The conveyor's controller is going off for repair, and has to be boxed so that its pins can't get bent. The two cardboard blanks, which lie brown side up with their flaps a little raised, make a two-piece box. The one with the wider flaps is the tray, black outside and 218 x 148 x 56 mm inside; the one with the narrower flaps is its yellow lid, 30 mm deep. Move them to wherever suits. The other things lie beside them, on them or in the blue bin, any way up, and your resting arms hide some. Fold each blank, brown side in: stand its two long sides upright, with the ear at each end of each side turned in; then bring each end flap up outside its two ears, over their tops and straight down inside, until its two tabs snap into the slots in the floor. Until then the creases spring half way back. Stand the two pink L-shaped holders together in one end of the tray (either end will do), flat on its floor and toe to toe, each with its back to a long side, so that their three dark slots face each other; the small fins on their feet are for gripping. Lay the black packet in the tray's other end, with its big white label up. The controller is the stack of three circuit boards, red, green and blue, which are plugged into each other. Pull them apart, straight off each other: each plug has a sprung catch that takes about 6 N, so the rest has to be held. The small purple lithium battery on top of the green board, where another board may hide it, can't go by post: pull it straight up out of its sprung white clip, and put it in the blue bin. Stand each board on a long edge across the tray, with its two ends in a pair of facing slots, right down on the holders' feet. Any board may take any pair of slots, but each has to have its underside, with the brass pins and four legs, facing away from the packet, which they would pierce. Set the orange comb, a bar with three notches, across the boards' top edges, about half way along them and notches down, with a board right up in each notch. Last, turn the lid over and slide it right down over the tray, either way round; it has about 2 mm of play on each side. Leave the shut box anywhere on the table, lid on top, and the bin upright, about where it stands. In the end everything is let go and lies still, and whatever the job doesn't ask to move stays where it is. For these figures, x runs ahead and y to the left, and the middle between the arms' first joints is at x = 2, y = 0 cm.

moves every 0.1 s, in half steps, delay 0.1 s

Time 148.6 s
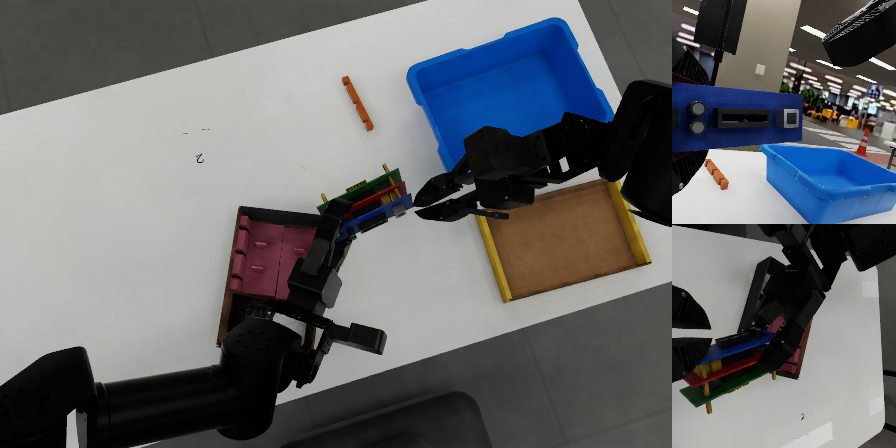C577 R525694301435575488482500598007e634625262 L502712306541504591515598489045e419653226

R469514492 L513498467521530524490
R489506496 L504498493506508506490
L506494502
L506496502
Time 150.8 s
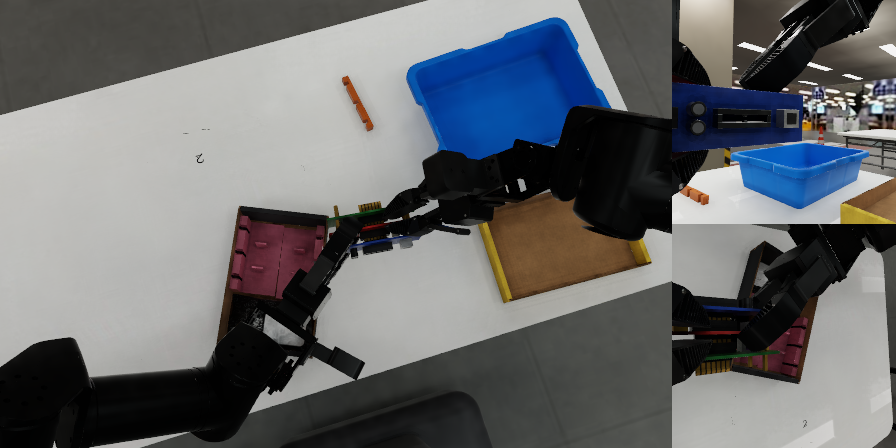C577 R517706299434574489483500599010e627633266 L505712301556499583500600501045e418649228

R498506499
hold
hold
hold
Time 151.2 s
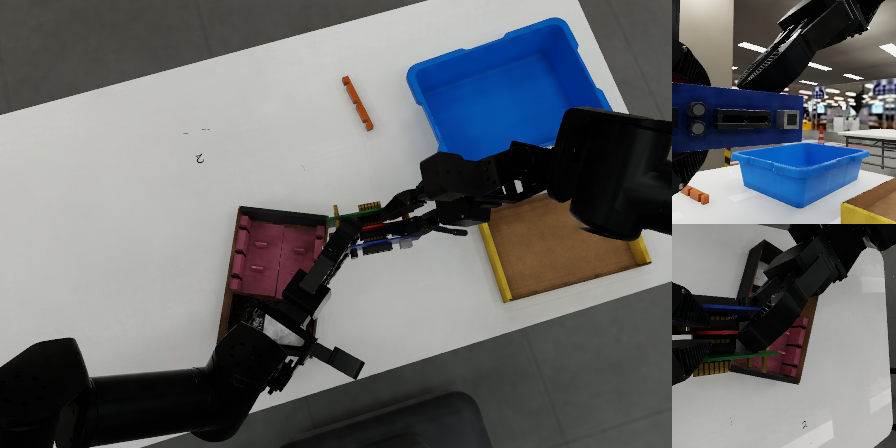C577 R516706299434574489483500599010e627633266 L505712301556500583500600501045e418649228

R501502498501500498490
R501502498501500498490
R499498497500500500495
R498496499
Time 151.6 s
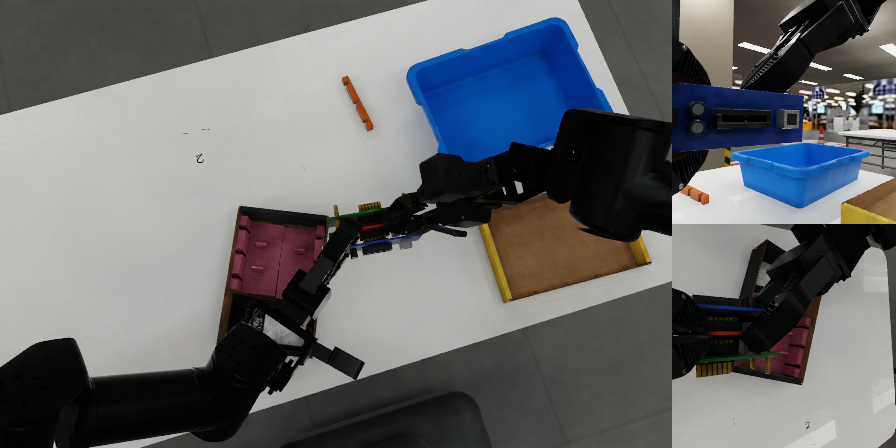C577 R517707299435575489483500599003e627633266 L505712301556500583500600501046e418649228

R498496499
R498496499
hold
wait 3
L500500500499500502514
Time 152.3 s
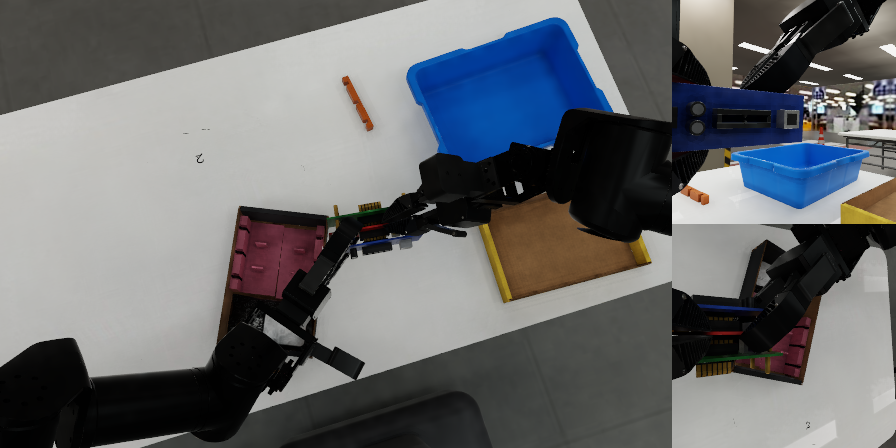C577 R517707299435575489484500599003e627633266 L505711301556499583500600501046e418649228

hold
L500502500
L497506501500500500493
L498504499500500500490
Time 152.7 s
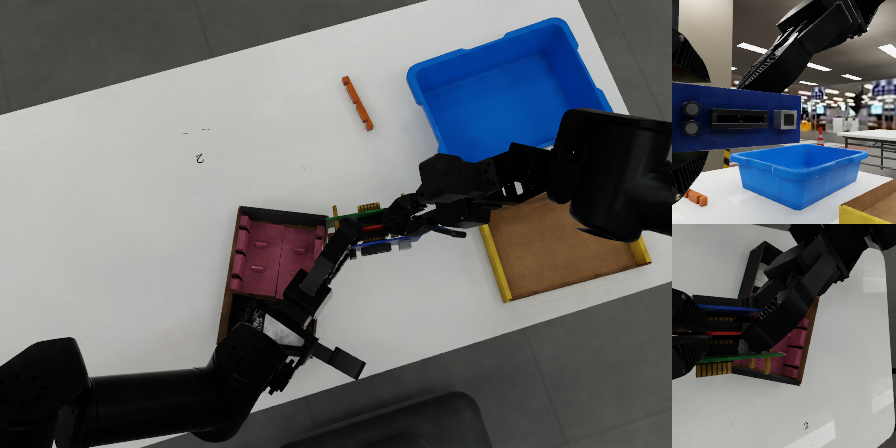C577 R516707298434575489483501599003e627633266 L505711301556499583500600501056e418648228

L501504498497500501492
L501504498
hold
hold
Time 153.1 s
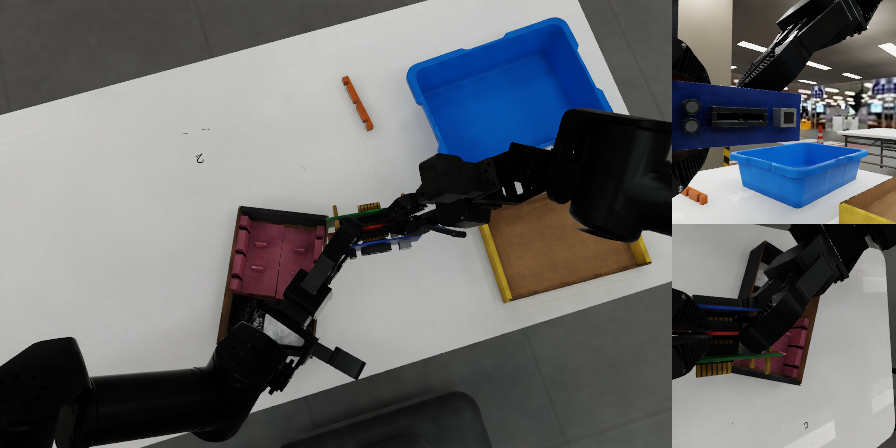C577 R516707299434575489483500599003e627633266 L505711301556500583500600500048e418648228

hold
L498500499500500500514
L498500499500500500514
L500500500500500500511
L500500500500500500505
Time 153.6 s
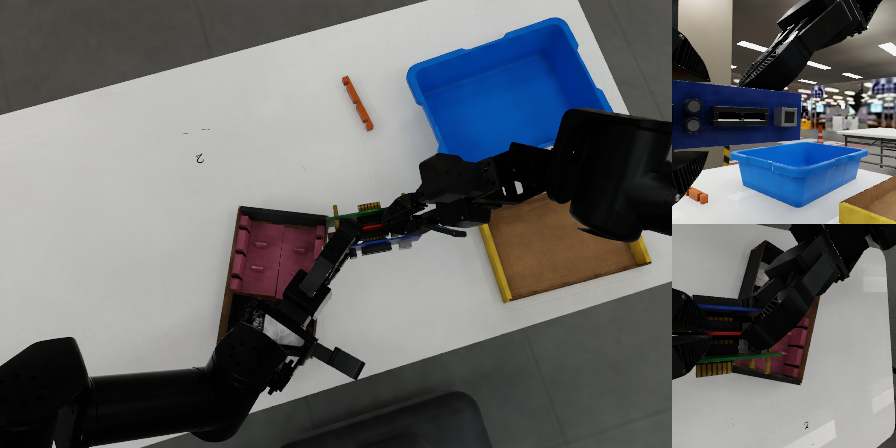C577 R517707299434575489484500599003e627633266 L505711301556500583500600500060e418648228

hold
hold
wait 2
L479500470
L457500439
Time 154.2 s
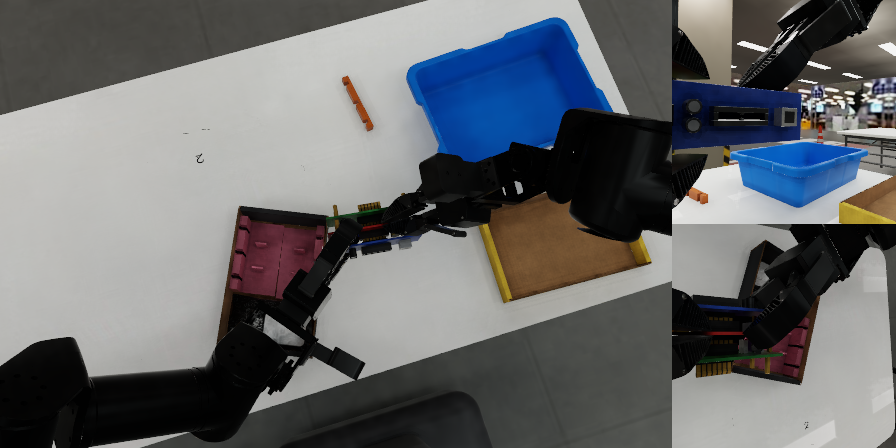C577 R517707299434575489484500599003e627633266 L504711299556499583500600501062e415647227

L452494431484498499489
L461478440467496497489
L479456468451494496473
L492448487441492495478
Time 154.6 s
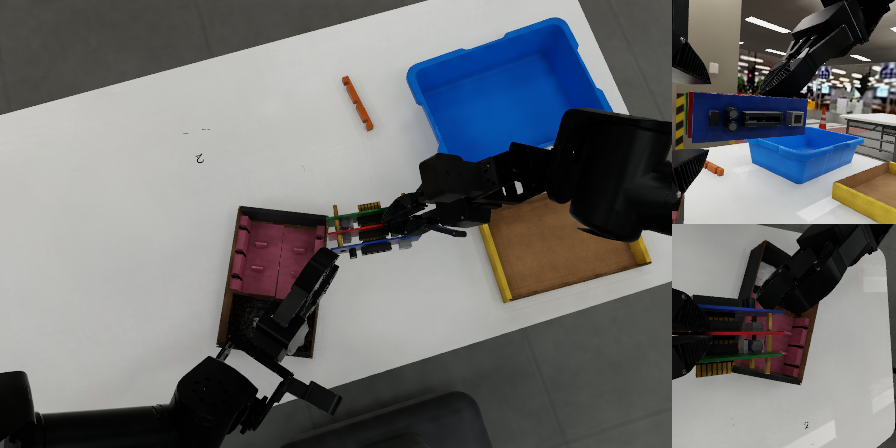C577 R517707299434575489484500599003e627633266 L495710288554515583500598482052e407640220

L508436503441492495471e460428469
L516438510441494495481e473442480
L526438517441492493478
L532440524443492493486
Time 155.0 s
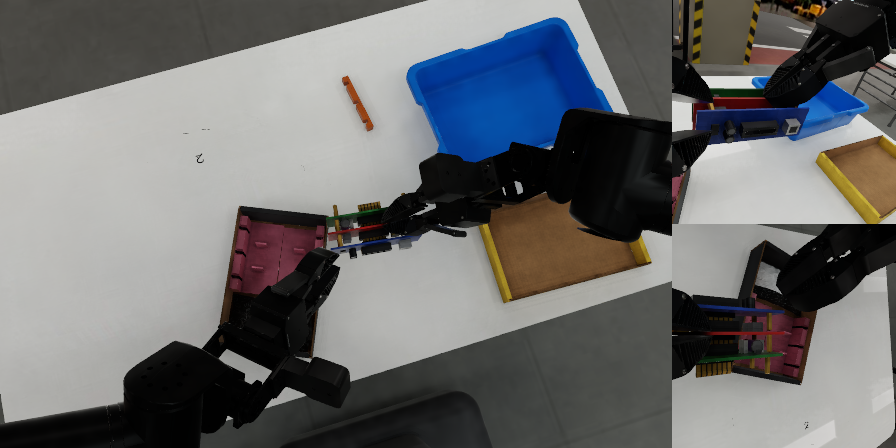C577 R517707299434575489484500599003e627633266 L496703286550552569505578438021e399626216

L538446525442494495488
L537454529442494495494
L531472532442492495493
L530488531442492497500
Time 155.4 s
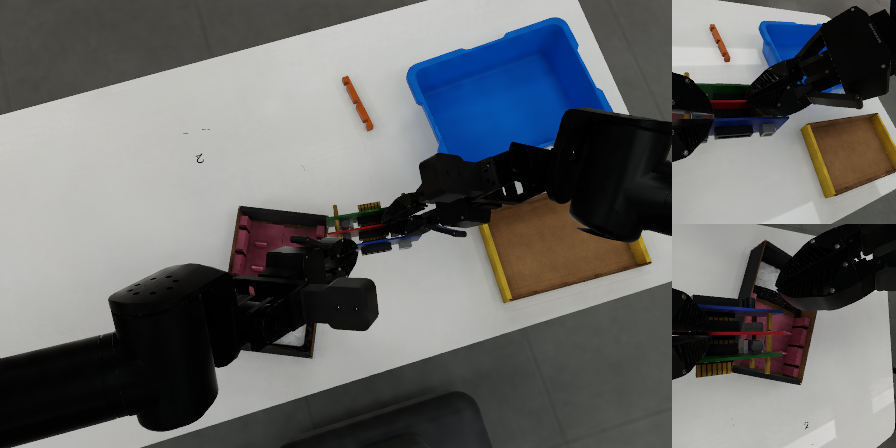C577 R517707299434575489484500599003e627633266 L503697288549579537512535407000e405619228

L527500526444492498513e555504567
L525504525446490497513e560512560
L517506512467494497512
L507502511492498499505
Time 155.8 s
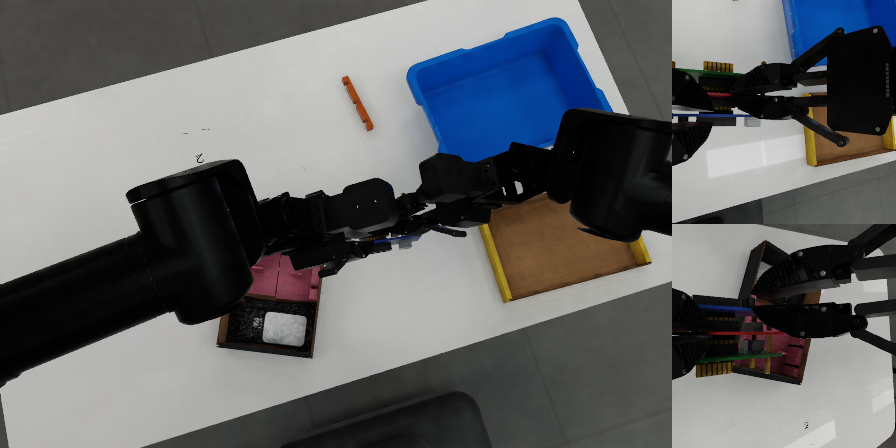C577 R517707299434575489484500599003e627633266 L507697291549587511517502401010e413618238

hold
hold
hold
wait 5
L505514497
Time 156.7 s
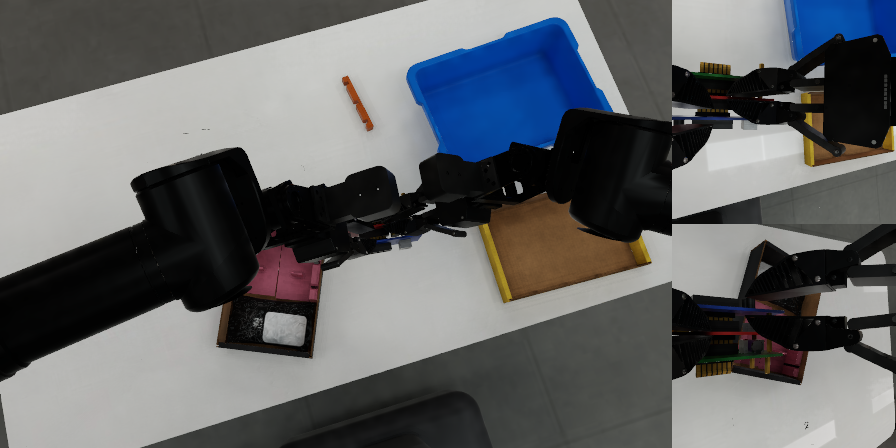C577 R517707299434575489484500599003e627633266 L507697292549587509517500402013e415619239

L508528496
L509532492496500499500
L504522493
L505516497
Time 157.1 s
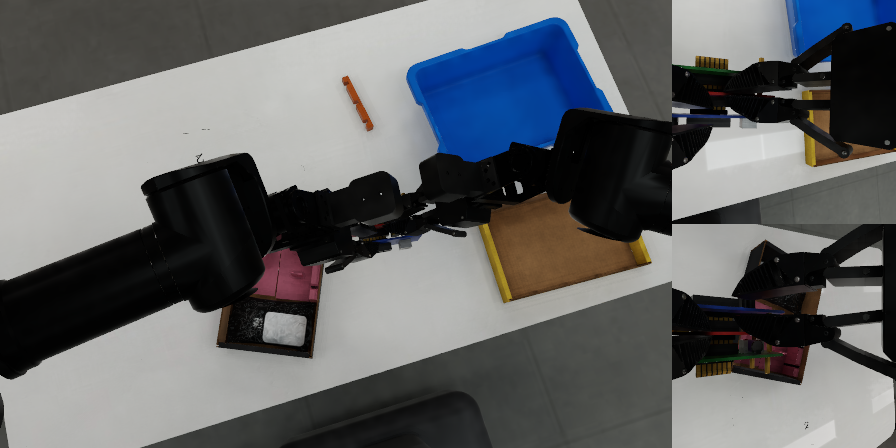C577 R517707299434575489484500599003e627633266 L509702292549587508518499402013e416621240

L504516499
L505518497
L503512499
L503512499
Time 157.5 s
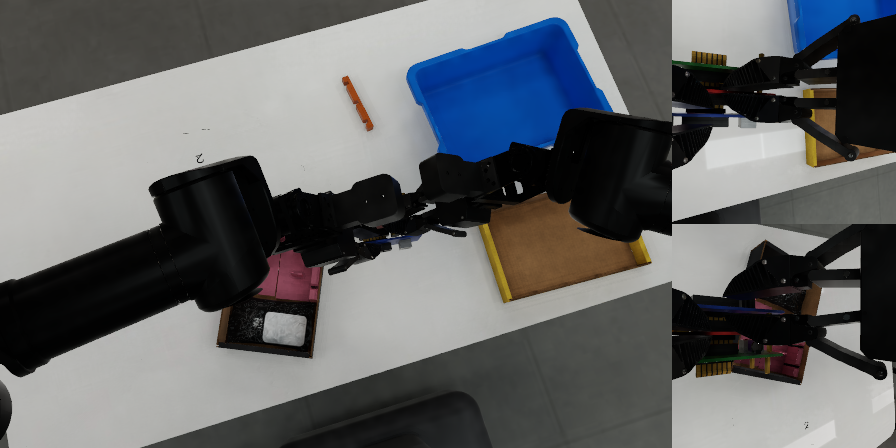C577 R517707299434575489484500599003e627633266 L510704292550586508518499402013e417622240

L502514501
L503518499
L503512499
L501506498
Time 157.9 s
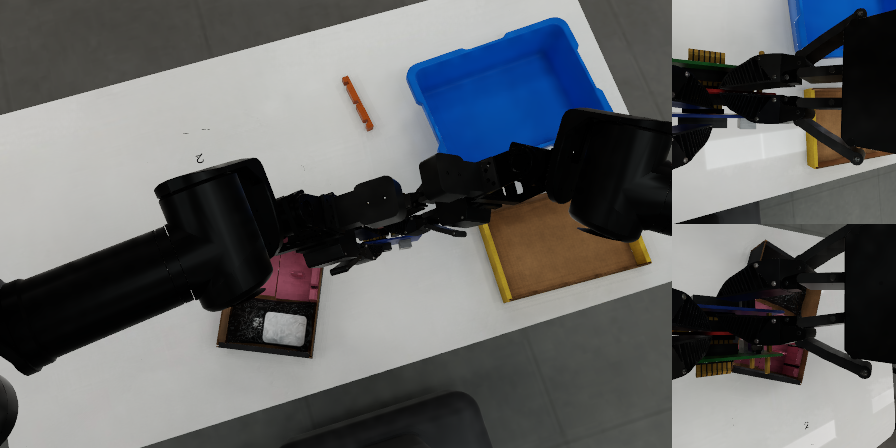C577 R517707299434575489484500599003e627633266 L510706292550586508518499402013e418624241

hold
hold
hold
L498502499500500500487
L500500500500500500487
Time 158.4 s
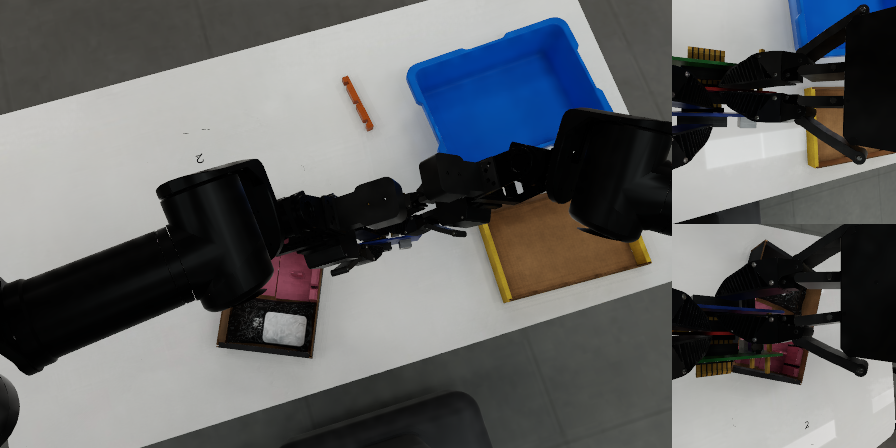C577 R517707299434575489484500599003e627633266 L510707292550586508517499402008e418624241

L500500500500500500493
hold
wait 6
L501500490
L501500484
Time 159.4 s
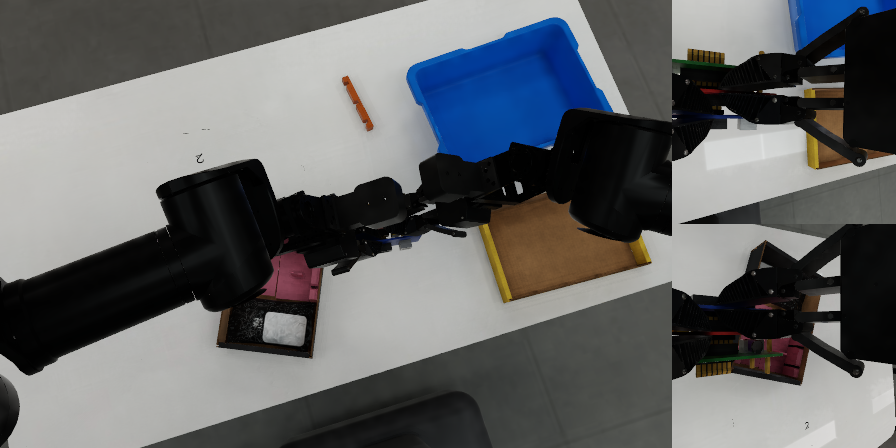C577 R517707298434575489483501599003e627633266 L510707292549587509518500402003e417624240

L506500468
R501502504 L511500455
R503502503 L471502454500506500498
L426502469502508501498
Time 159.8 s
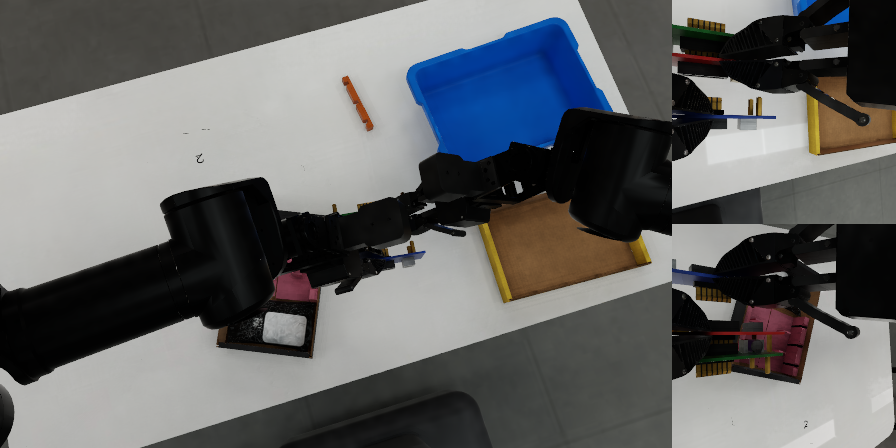C577 R516707299434575489484500599003e627633266 L510707283550586506515498401003e413623236

L391506480504510501498
L385504484504512499498
L384520507504512501498e453500433
L392532527502516501498e475512456
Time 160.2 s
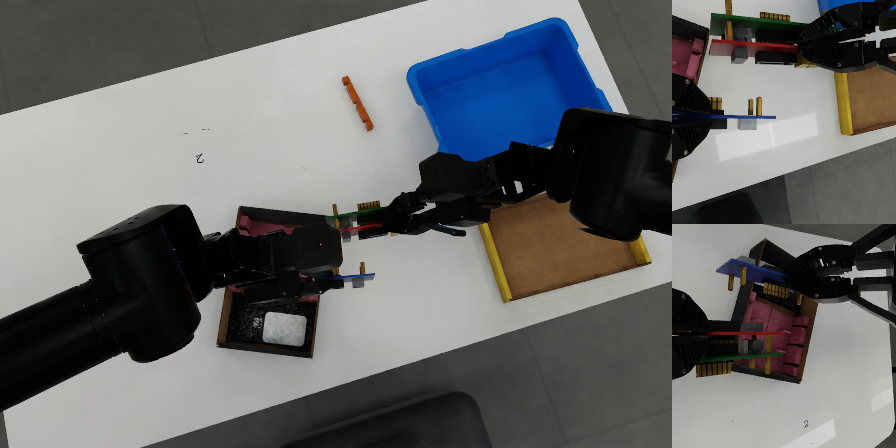C577 R516707299434575489484500599003e627633266 L490709279550586503507499400003e404621226

L418550555502514501498
L436562577504512501498
L457566585502514501498
L458568585501512503498
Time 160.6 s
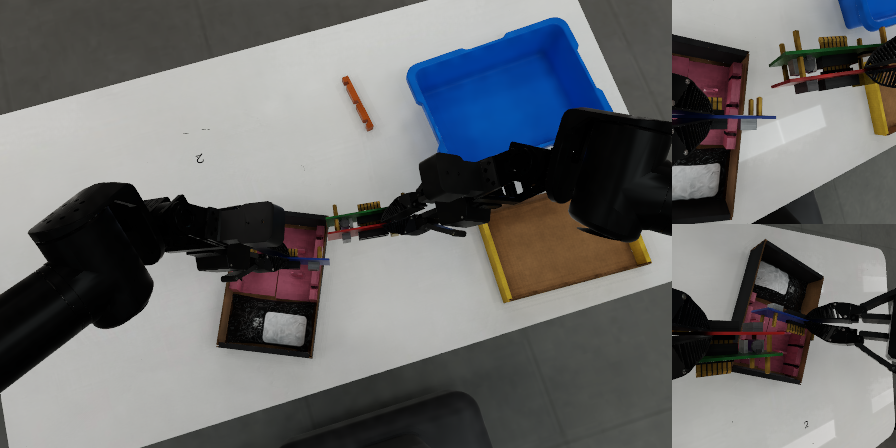C577 R516707299434575489484500599003e627633266 L475718290551586497495500400003e405626226

L476558576501508503498
L493546565502504501498
L501522540
L499508516
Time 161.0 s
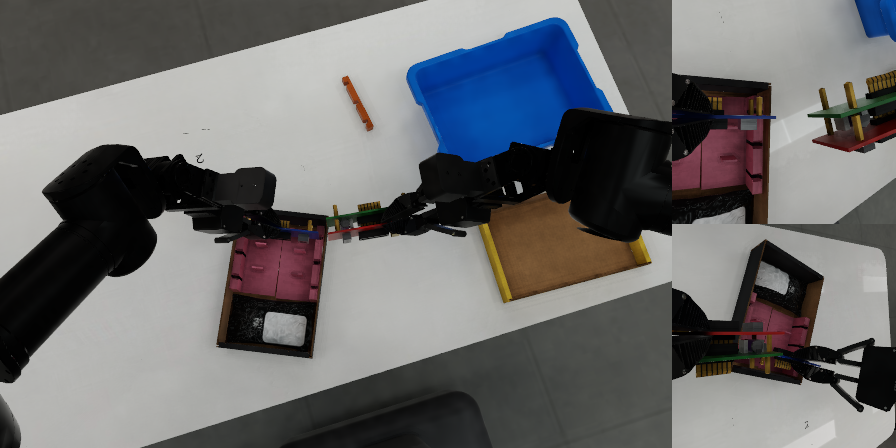C577 R517707299434575489484500599003e627633266 L472729303550586494489499401003e415633235

L498498506
L501498504
L501498504
L499498504
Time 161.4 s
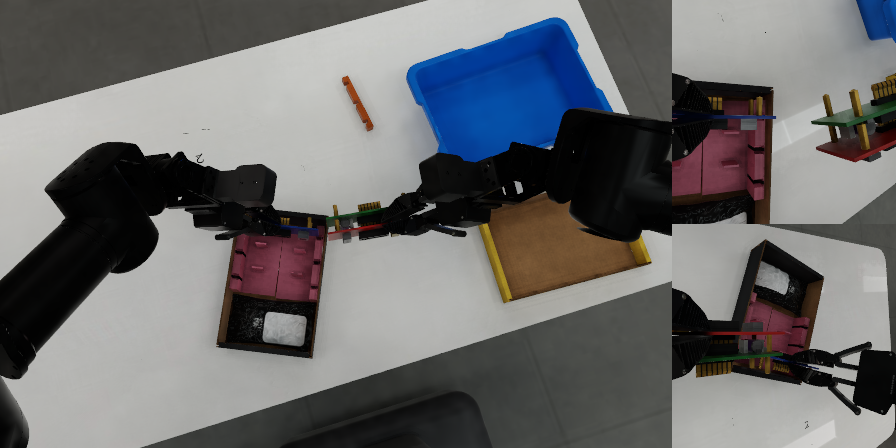C577 R517707299434575489484500599003e627633266 L472729304550586495489500401003e416634236

hold
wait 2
L500506500500502500498
L502512501500504500498
L504514499
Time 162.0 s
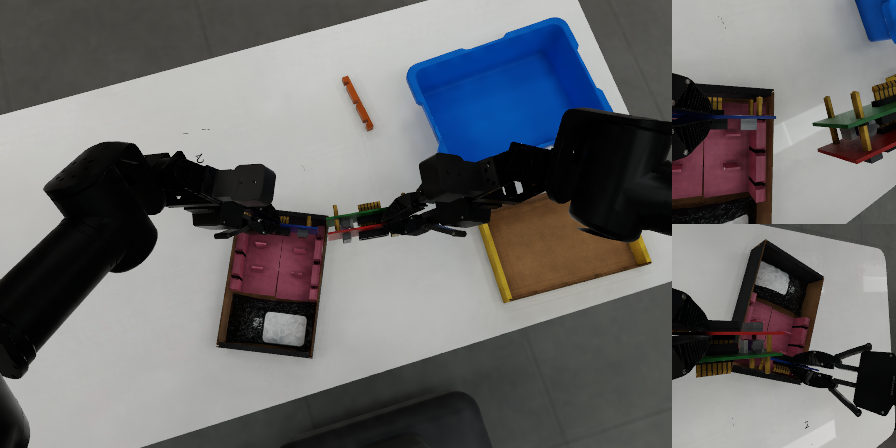C577 R517707299434575489484500599003e627633266 L472729304550586495489501401003e417634236

L503514497
L501516498
L501514498
L503514499
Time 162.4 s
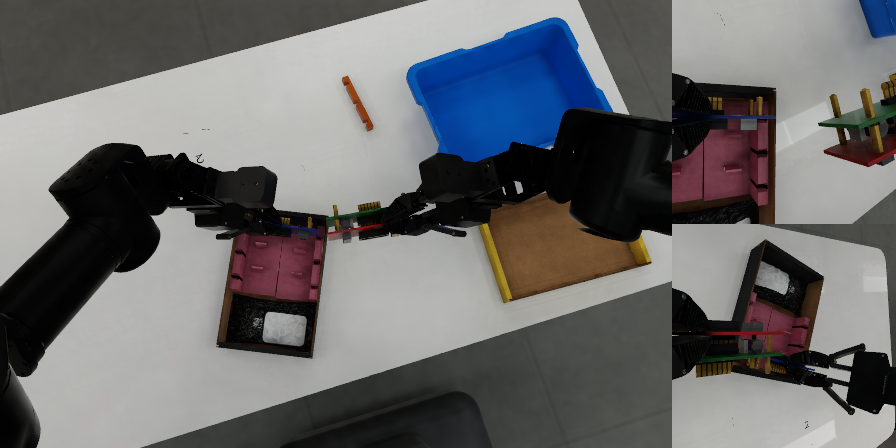C577 R517707299434575489484500599003e627633266 L472732304550586494488501401003e418636237

L501516498
L503516497
L501516498
L501516498
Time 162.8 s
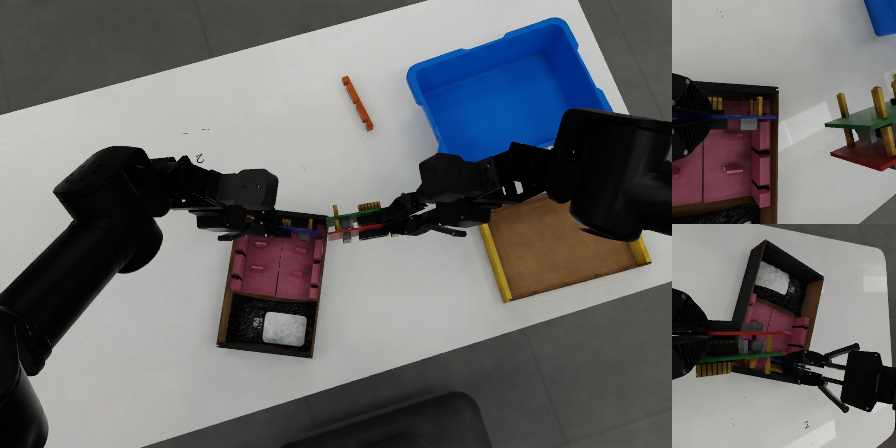C577 R517707299434575489484500599003e627633266 L472735304550586494488501401003e420638237

L501516498
L501516498
L501516496
L501516496
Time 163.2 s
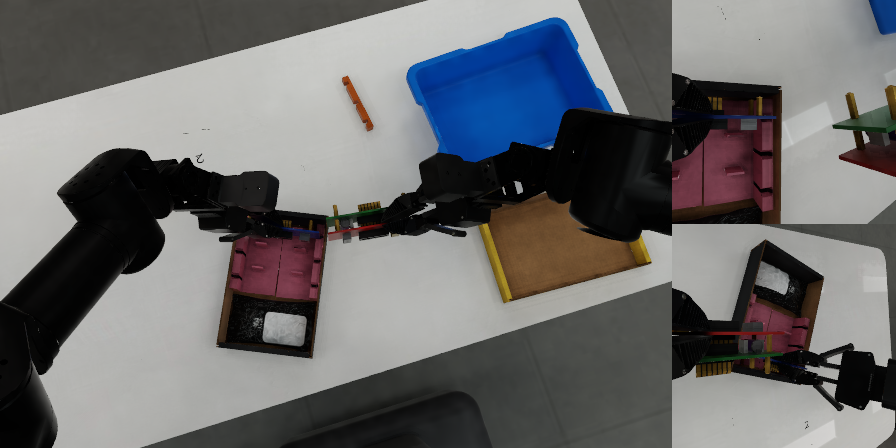C577 R517707299434575489484500599003e627633266 L472737305550586495488501401003e421639238

L501516498
L501516498
L501516498
L501516496
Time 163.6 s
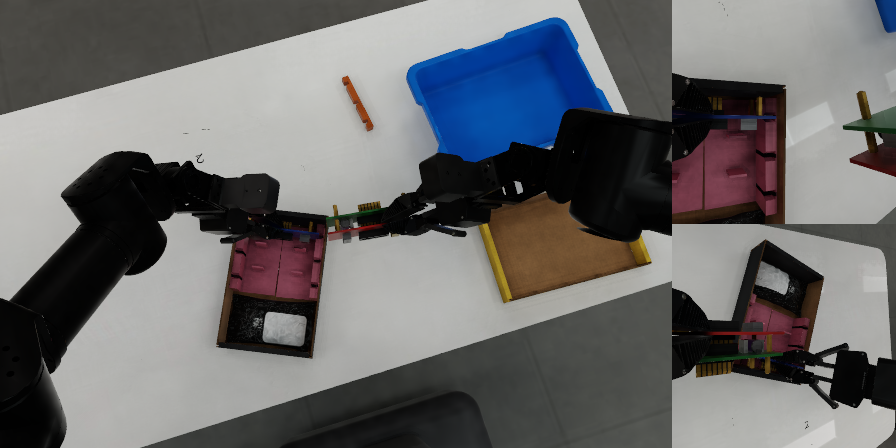C577 R517707299434575489484500599003e627633266 L472740305550586494488501401003e423641238

L501516496
L501514498
L503510499
L501506498
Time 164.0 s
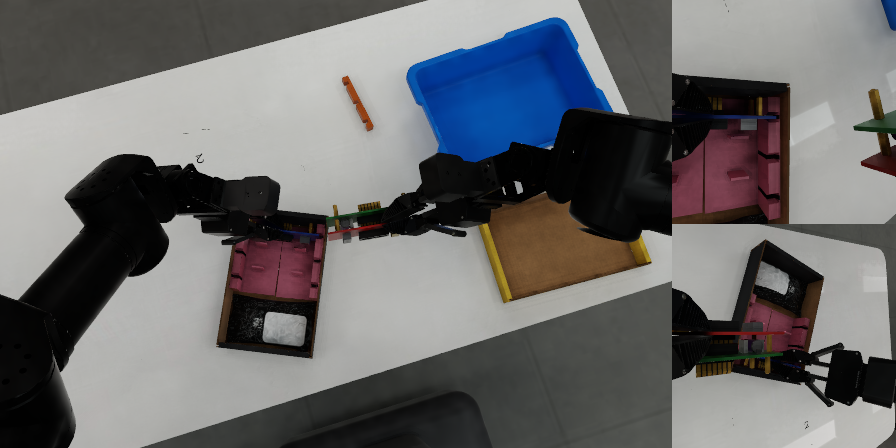C577 R517707299434575489484500599003e627633266 L472742305550586494488501401003e424642238

L501502496
hold
hold
hold
